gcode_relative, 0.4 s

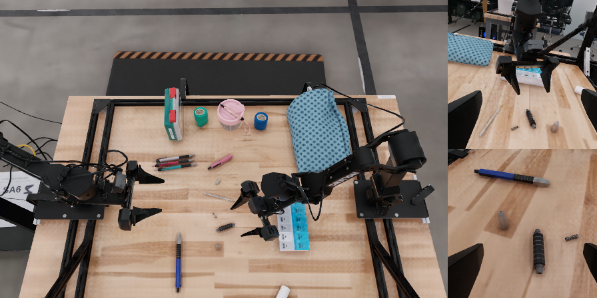R -80 -30 70, -31 79 -54, 94 35 -2, 80. L -45 187 207, 1 -99 -16, -98 -4 18, 80. Camera -305 5 1044, 43 1 -90, 0 -100 -1

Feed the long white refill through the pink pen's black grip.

T2 G91 G1 X13.5 Y-44.0 Z-43.7 A11.1 B-8.9 C-6.8 S79.8
